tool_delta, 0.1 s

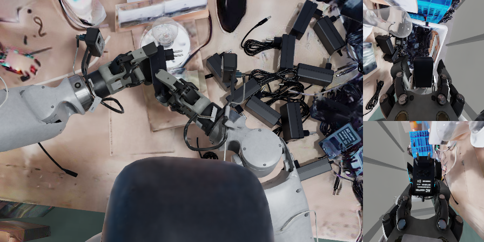R -40 1065 267, -76 12 64, 4 99 -14, 53. L -55 1073 317, 88 3 47, -5 -98 17, 68. Camera 1280, 0 99 17, 100 0 0

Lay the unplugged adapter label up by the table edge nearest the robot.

R500500500500500500459 L500499475500500500501
